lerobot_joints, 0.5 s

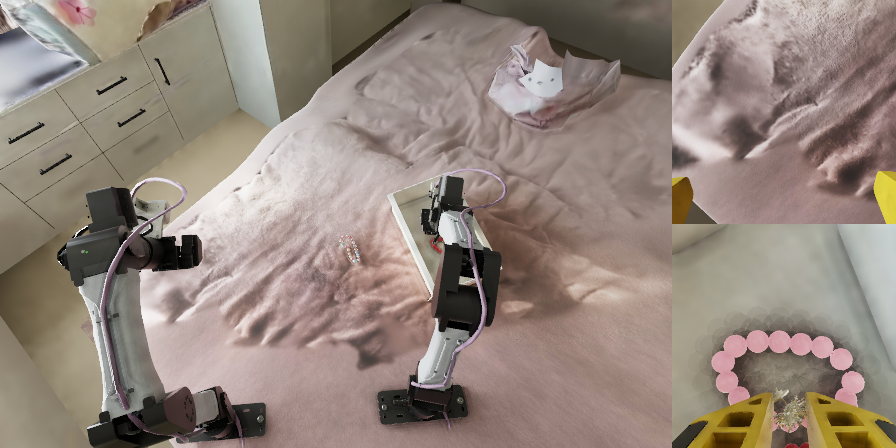R joints -15 110 75 -26 0 -6, 449 -351 66, 49 -13 -86, -17 -98 5, 16. L joints 14 78 101 -84 6 12, 280 281 306, 48 1 -88, 1 -100 -1, 94. Camera -117 -39 979, 54 -3 -84, -8 -100 -2
{"right_j1.pos": -14.9, "right_j2.pos": 109.7, "right_j3.pos": 75.5, "right_j4.pos": -25.6, "right_j5.pos": 0.2, "right_j6.pos": -5.9, "right_grip.pos": 17, "left_j1.pos": 13.8, "left_j2.pos": 78.5, "left_j3.pos": 100.7, "left_j4.pos": -84.1, "left_j5.pos": 5.6, "left_j6.pos": 11.5, "left_grip.pos": 100}

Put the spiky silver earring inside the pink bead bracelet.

{"right_j1.pos": -15.0, "right_j2.pos": 111.6, "right_j3.pos": 76.5, "right_j4.pos": -25.8, "right_j5.pos": -0.2, "right_j6.pos": -5.8, "right_grip.pos": 14, "left_j1.pos": 13.8, "left_j2.pos": 78.5, "left_j3.pos": 100.7, "left_j4.pos": -84.1, "left_j5.pos": 5.6, "left_j6.pos": 11.5, "left_grip.pos": 100}
